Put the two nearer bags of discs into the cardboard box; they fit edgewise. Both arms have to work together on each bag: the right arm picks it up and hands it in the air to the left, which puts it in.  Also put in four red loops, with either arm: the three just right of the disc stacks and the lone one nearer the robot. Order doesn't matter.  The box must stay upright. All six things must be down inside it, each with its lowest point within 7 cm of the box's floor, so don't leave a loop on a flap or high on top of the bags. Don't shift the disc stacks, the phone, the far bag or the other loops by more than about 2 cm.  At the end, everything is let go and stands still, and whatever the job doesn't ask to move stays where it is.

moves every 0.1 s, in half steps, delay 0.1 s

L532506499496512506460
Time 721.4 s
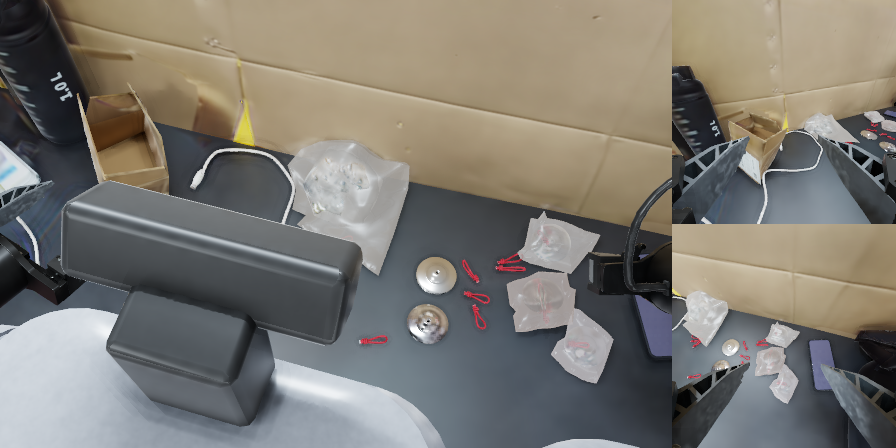C561 R576667330499582557600500500082e596583224 L430665346551527582585503447083e396616222

L563512498492522513460
L600514500492534518460
L618516498488540519475e453534564
L629516498487544522487e443546591
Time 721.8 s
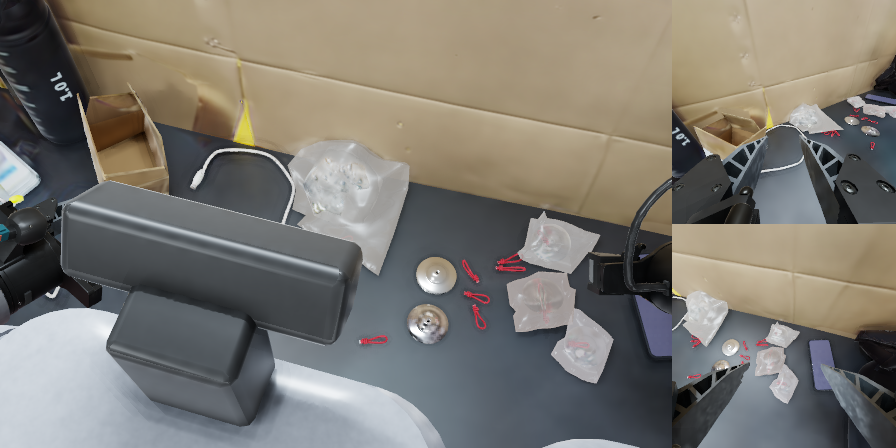C561 R576667330499582557600500500082e596583224 L443669345560539570574507433033e390618229

L634514500489548521500
L636514500489548521500
L636514500489548523500
L632514499492550524500
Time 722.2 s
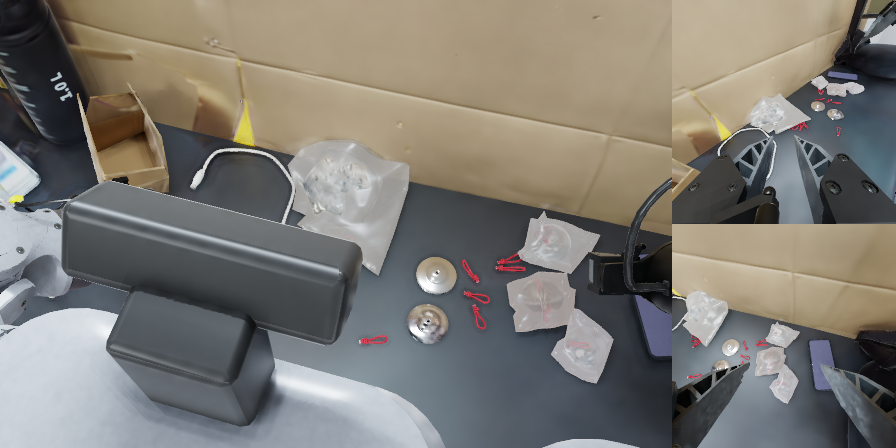C561 R576667330499582557600500500082e596583224 L469674344570557543548507412025e380628254

L626516501494550524500
L616516503498550524500
L614516503501550525500
L607516502503550525500
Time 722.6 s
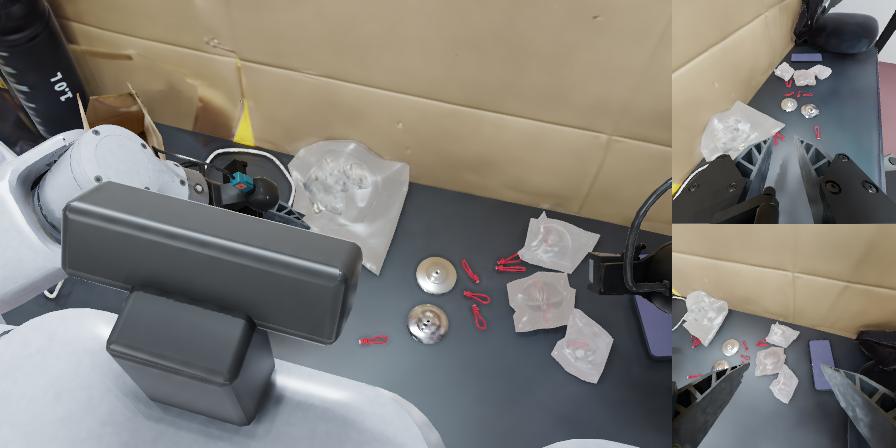C561 R576667330499582557600500500082e596583224 L493680342569571515514507401025e384638290

L601514502504548522500
L587518500508548523500
L580520497510548522500
L568520494514548521500
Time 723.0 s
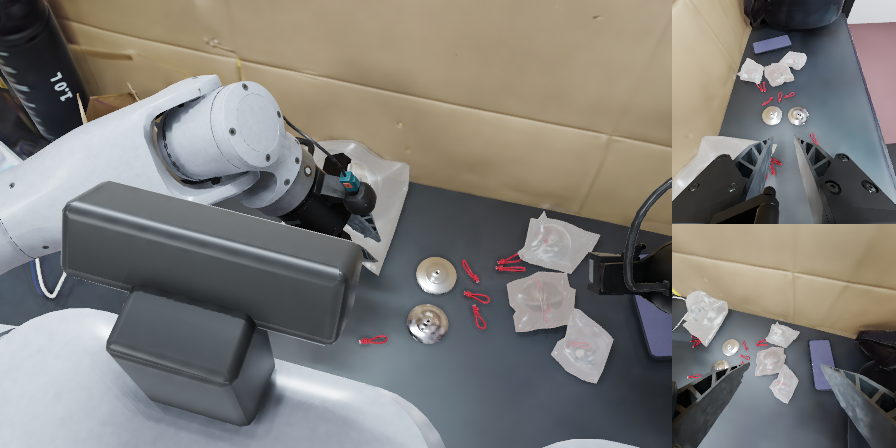C561 R576667330499582557600500500082e596583224 L511685341557582494478508403025e403639316

L560522495516548520500
L552522492518548519500
L550522491518548521500
L550524491518546521500
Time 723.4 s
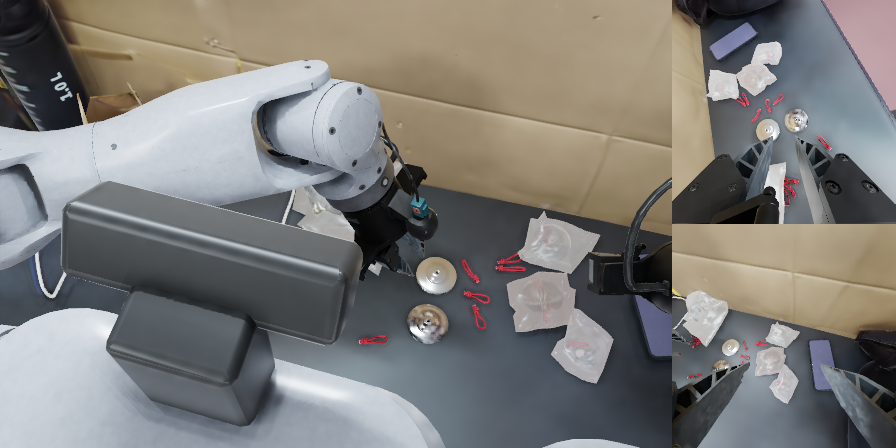C561 R576667330499582557600500500082e596583224 L522690339541590487445513417025e421634330

L550524491518546519500
L547524489518548519500
L546524492518548519500
L548522491518546519500e602454512
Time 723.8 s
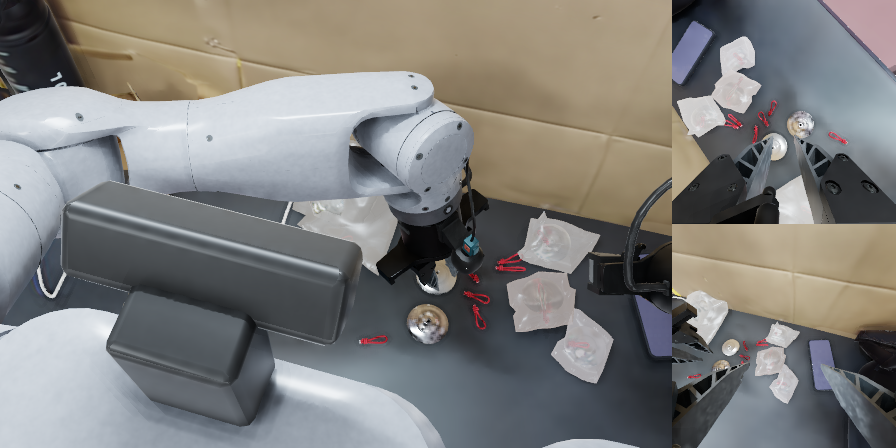C561 R576667330499582557600500500082e596583224 L531695337523597488419512442025e440628336

L547524489518546519500e603452503
L543522495519546518500
L540520494518542519500
L534516494514532514500
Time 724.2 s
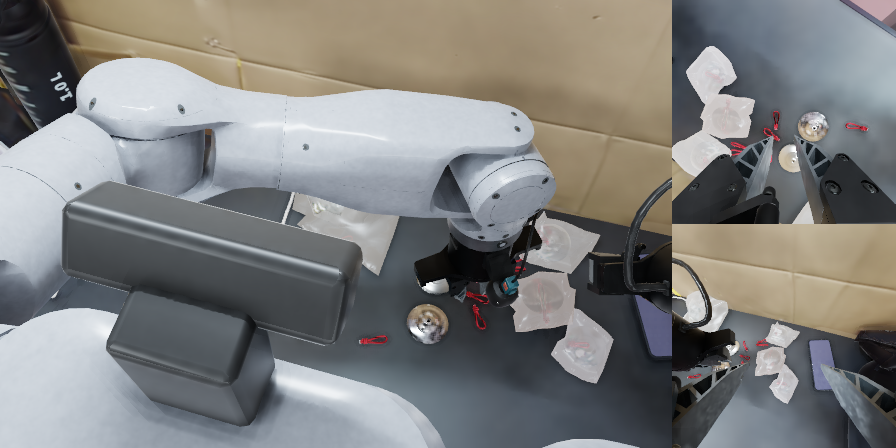C561 R576667330499582557600500500082e596583224 L539700335509599493405506469025e458622337

L528512494510526511500
L512508498506514506500e533480490
L506502498e513484500
L500498506
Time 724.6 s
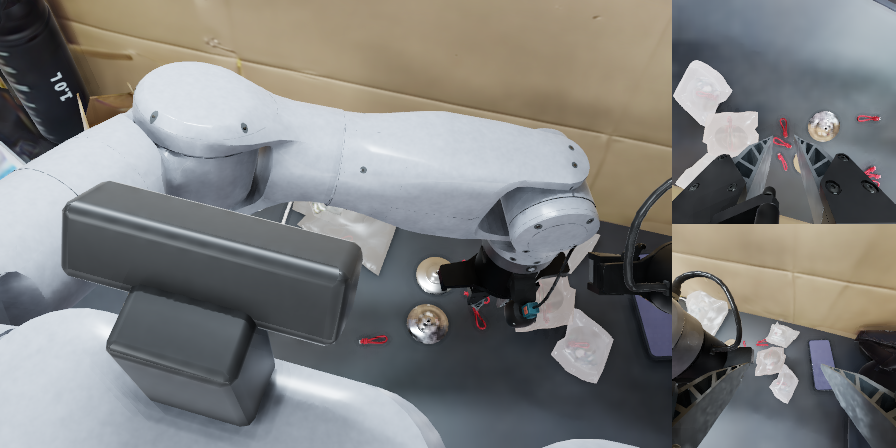C561 R576667330499582557600500500082e596583224 L544702333500600499401500487025e469618332

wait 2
L501504502
L500508500
L500512500
L499514496
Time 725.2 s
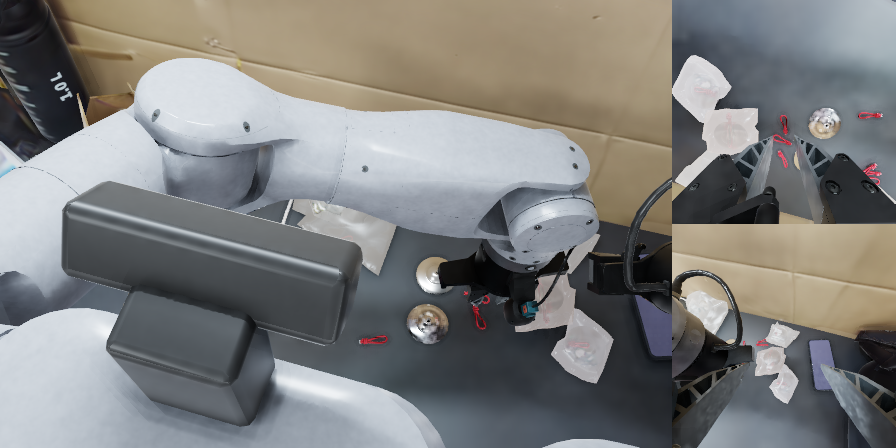C561 R576667330499582557600500500082e596583224 L544703334500600500401500488025e470618332

L499514496e506492500
L499514496e506490500
L498510505
L501510502500498500500
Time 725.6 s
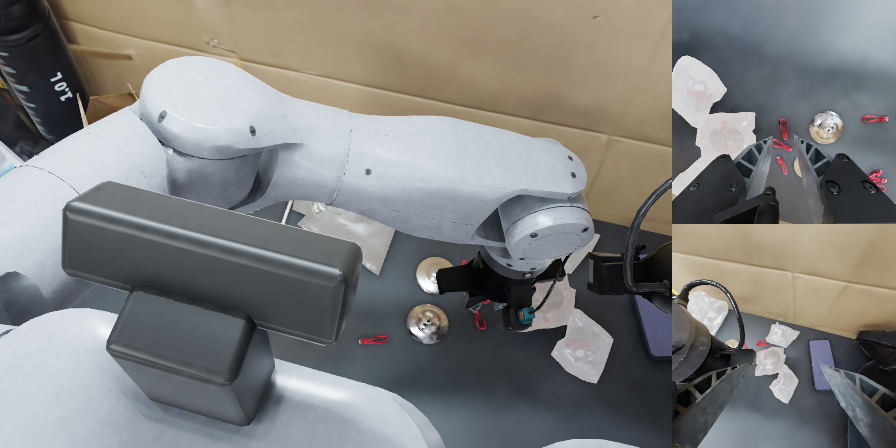C561 R576667330499582557600500500082e596583224 L544705334500600500401500488025e470617332

L502512499
L499514496
L499512496
L499512498
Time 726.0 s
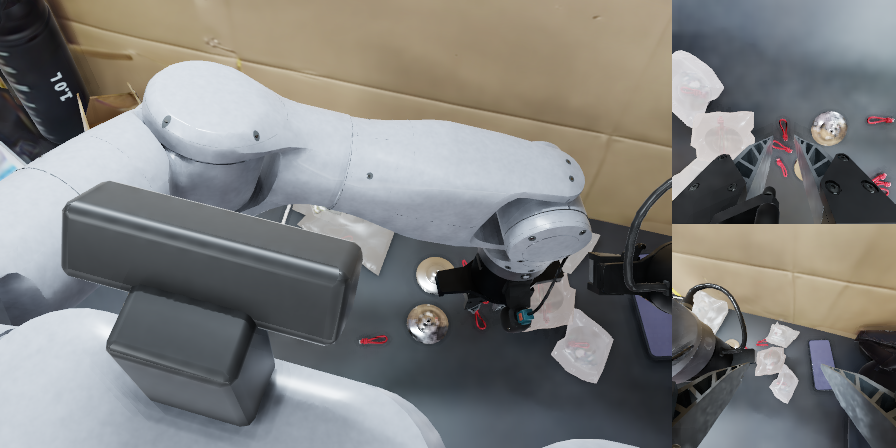C561 R576667330499582557600500500082e596583224 L544708334500600500401500487025e471618332

L499512498
L499514496
L501514496
L501514497e508498497
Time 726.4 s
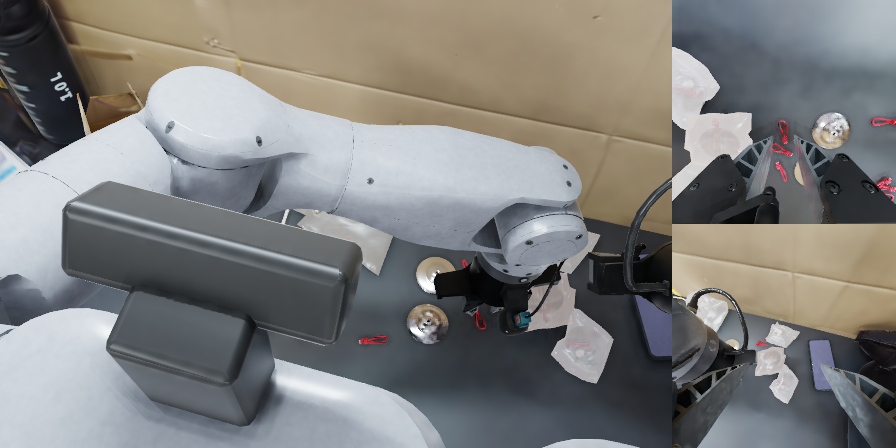C561 R576667330499582557600500500082e596583224 L544710334500600500401500487025e471619331

L499512498e508496497
L499510503
L500508500
L501508497
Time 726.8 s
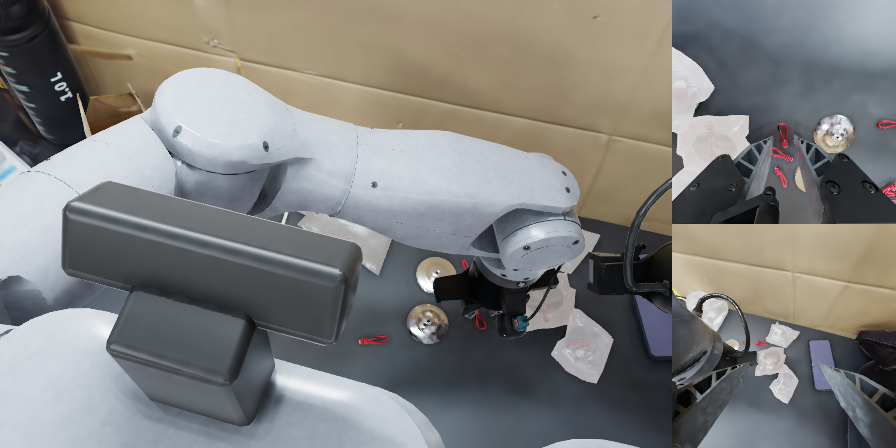C561 R576667330499582557600500500082e596583224 L544712334500600500401500487025e472619331

L499510498
L499510498
L499508498
L501508497
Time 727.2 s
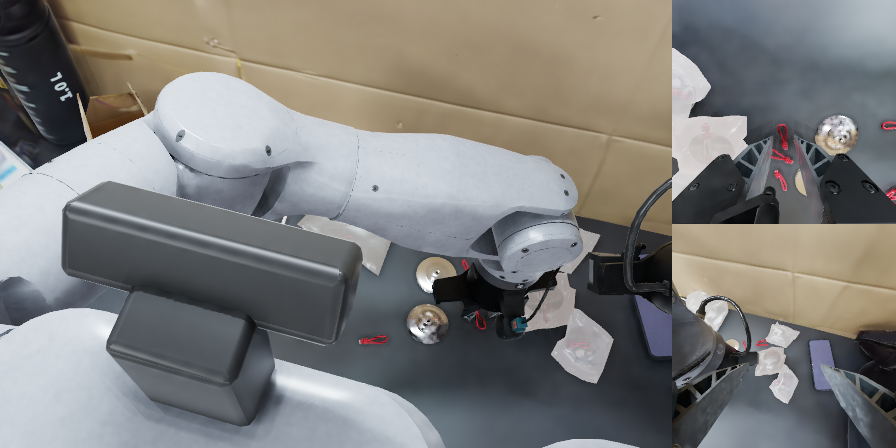C561 R576667330499582557600500500082e596583224 L544713334500600500401500487025e472619330

L501510497
L499510498
L499510498
L500500500
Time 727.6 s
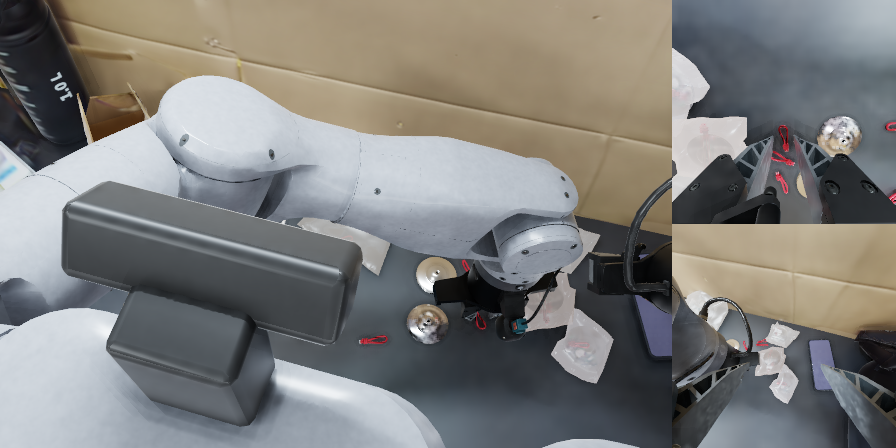C561 R576667330499582557600500500082e596583224 L544714334500600500401500487024e473620330

hold
hold
hold
L500500500500500500477
L500500500500500500477
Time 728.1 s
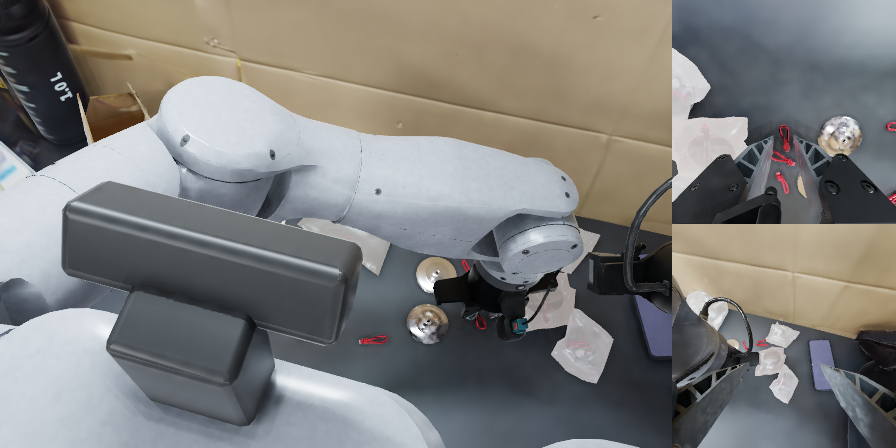C561 R576667330499582557600500500082e596583224 L544714334500600500401500487018e473620329

L500500500500500500489
L500500500500500500494
L500500500500500500494
L500500500500500500494
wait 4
L498470501
L496438501
